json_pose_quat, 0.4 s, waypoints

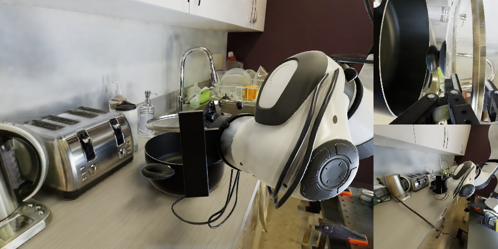R 502 145 205, 66 -73 -20, 14 -14 98, 21. Camera 327 646 396, 38 -87 -33, -92 -40 0
{"arm": {"position": [0.502, 0.145, 0.205], "rotation": [0.592, 0.721, 0.281, 0.225], "gripper": 0.021}}

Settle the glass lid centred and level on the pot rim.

{"arm": {"position": [0.490, 0.159, 0.147], "rotation": [0.612, 0.706, 0.269, 0.235], "gripper": 0.000}}
